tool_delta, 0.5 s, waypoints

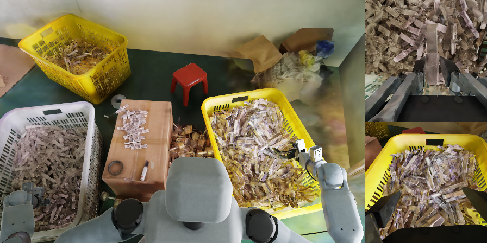R 509 1005 545, -26 58 77, 94 -1 33, 101. L -743 1249 309, -12 97 21, 98 8 20, 24. Camera 1205, 0 82 57, 100 0 0

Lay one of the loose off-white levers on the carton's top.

L585621356482519566476
